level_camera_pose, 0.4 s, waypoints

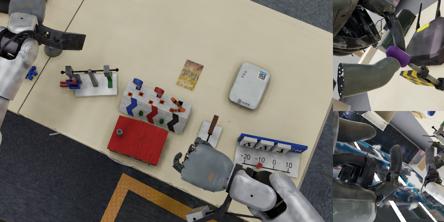R 53 986 181, -4 73 68, -100 -4 -2, 25, tips -47 149 34, -12 175 84, -19 121 31, -40 123 35, -59 115 34. L -333 1077 548, -34 94 1, -2 1 -100, 14, tips 45 -121 82, 40 -144 117, 16 -111 61, -1 -116 67, -23 -112 66. Camera 1228, 0 96 28, 100 0 0
R513747295496573568400496498025t500500500i500500500m500500500r500500500l500500500 L417769387466594501498501400014t500500500i500500500m500500500r500500500l500500500

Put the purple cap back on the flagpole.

R513747295496573568400496498026i500499500 L417772387467594502498502400000
